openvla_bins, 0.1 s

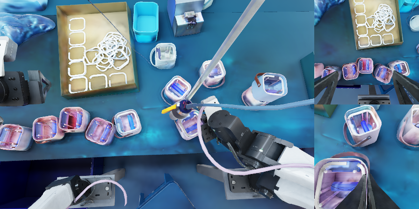R 161 46 605, -29 -32 90, 90 -42 14, 2. L -310 -46 400, -5 -20 98, 100 -3 4, 90. Camera 691, 2 -29 -96

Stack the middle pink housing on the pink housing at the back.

136 120 124 127 133 141 0 128 128 128 128 128 128 255
